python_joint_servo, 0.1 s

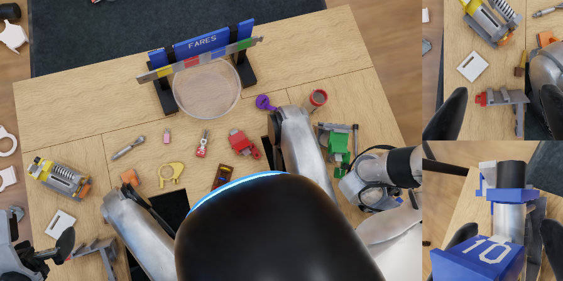R joints -31 -69 80 -5 -65 -36 65, 3 -328 224, -35 -56 -75, -26 83 -50, 54. L joints 7 57 47 -25 -18 81 -55, 188 320 345, 49 -14 -86, -15 -99 7, 71. Camera 118 34 942, 21 -9 -97, -38 -92 0
right.servo_j([-0.545, -1.201, 1.389, -0.094, -1.126, -0.636, 1.138])
right.gripper.move(0.054)
left.servo_j([0.125, 1.003, 0.824, -0.443, -0.314, 1.410, -0.960])
left.gripper.move(0.071)

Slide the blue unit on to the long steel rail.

right.servo_j([-0.537, -1.199, 1.399, -0.088, -1.118, -0.643, 1.151])
right.gripper.move(0.049)
left.gripper.move(0.070)
